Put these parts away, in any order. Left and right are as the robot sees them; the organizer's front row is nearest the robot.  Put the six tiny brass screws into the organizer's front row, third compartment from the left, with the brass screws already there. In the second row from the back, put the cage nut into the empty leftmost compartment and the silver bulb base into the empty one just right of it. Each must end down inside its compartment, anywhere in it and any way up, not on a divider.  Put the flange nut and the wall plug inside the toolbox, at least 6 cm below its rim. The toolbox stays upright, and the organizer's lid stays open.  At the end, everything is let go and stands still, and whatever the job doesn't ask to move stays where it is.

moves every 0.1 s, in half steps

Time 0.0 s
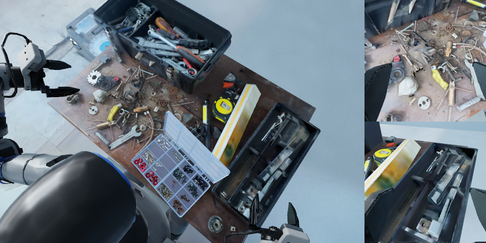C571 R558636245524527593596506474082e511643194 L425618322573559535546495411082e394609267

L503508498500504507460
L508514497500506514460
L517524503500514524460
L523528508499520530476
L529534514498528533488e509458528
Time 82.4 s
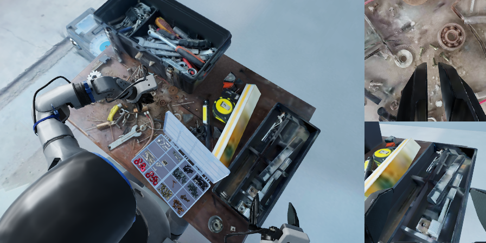C571 R558636245524527593596505474082e511643194 L473667329550585518536499407011e417613298

L505512497
L505510497
L503510498
L502508496
L501508494
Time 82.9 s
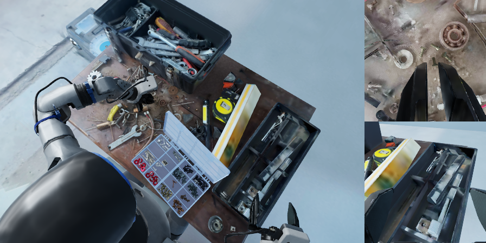C571 R558636245524527593596505474082e511643194 L473669329550585518536499407011e418613298

L504506495
L504504495
L504504495
L502502496
L503502498
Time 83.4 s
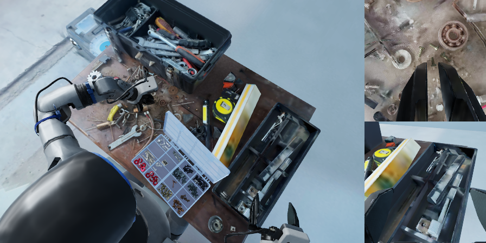C571 R558636245524527593596505474082e511643194 L473669329550585518536499407011e418614298

hold
hold
hold
L499502498500500500489
L499502498500500500489
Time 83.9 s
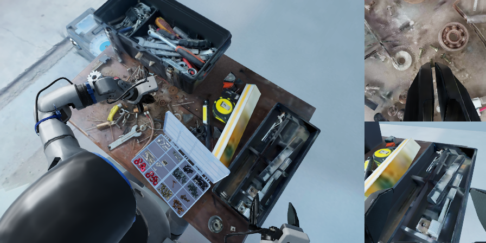C571 R558636245524527593596505474082e511643194 L474669329550584518536499407004e418614298

hold
hold
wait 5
L499496498
L499492498
L498482497498504501497
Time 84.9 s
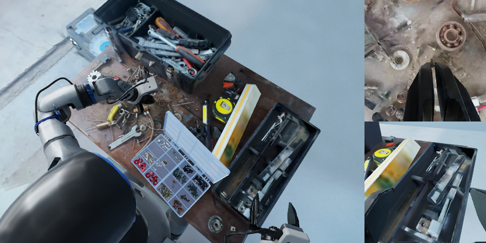C571 R558636245524527593596505474082e511643194 L473669328550585517535499406004e417613298

L498474497497504500497
L502458486497510500497
L507448475496514498497
L513438449494524499497
L517436427490532500497
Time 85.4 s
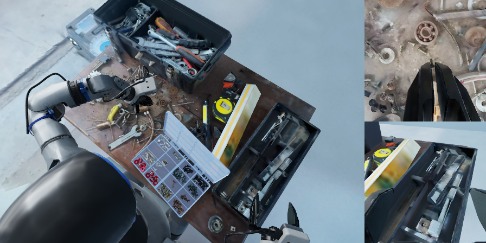C571 R558636245524527593596505474082e511643194 L473661321550586507524494403004e416608297

L519444416490534500497
L518454417490534500497
L515462426493528500497
L516466428493528500497
L516468425493530500497
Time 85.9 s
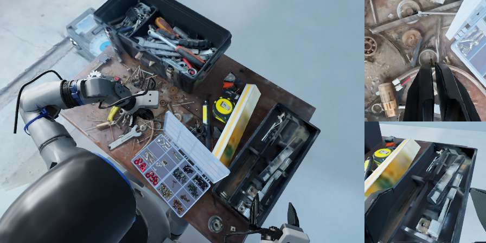C571 R558636245524527593596505474082e511643194 L476653305548587490502487401004e416605297

L515474434493528500497
L516476428490530500497
L515480424490530500497
L513482435490526500497
L512488433490526500497
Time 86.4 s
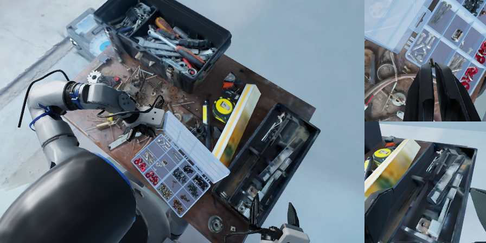C571 R558636245524527593596505474082e511643194 L479649287542586472478479405004e420605300

L516492428488530501497
L514496439490526500497
L511504439488524504497
L512510433486526505497
L513508438486524505497
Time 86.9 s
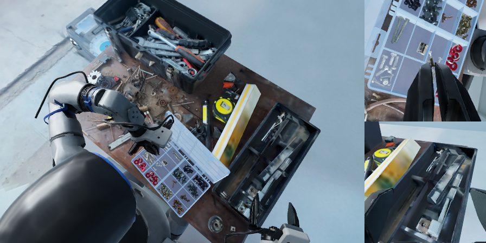C571 R558636245524527593596505474082e511643194 L481649274535584457460472413004e428609303

L511514439486522508497
L513520435484522509497
L514520439486522508497
L513524445487520509497
L514526446487520509497e555516498
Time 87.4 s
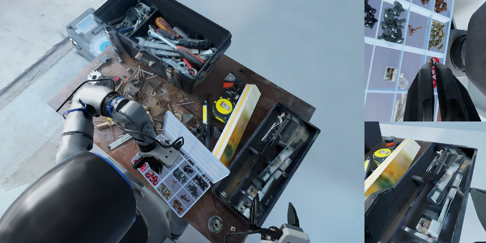C571 R558636245524527593596505474082e511643194 L483654259519579441446458427004e440616305

L515528448489518508497e555516496
L513522466493512505497
L511522473496508505497
L511522480498506504497
L509522482498506504497
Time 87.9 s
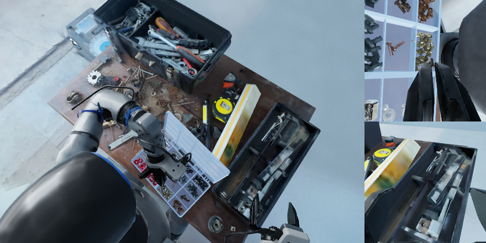C571 R558636245524527593596505474082e511643194 L485659251509576436443451434004e449620303

L510518486500506503497
L508514487
L508512490501504502497
L506510491
L507508493500502500497
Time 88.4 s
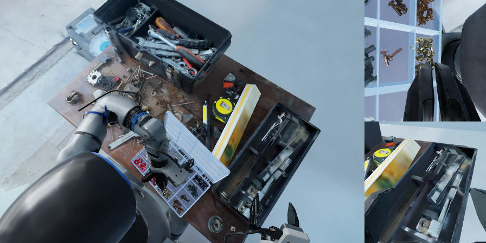C571 R558636245524527593596505474082e511643194 L485662248505576435442449436004e452622302

L507508493500502500497
L506508491498504501497
L507506493
L505502497
L506500498
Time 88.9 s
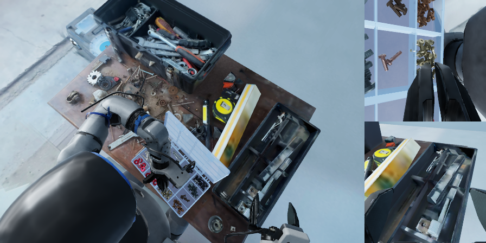C571 R558636245524527593596505474082e511643194 L486663247503576435442448438004e453623301

L503498498
L503498498
L504498499
L503498498
hold
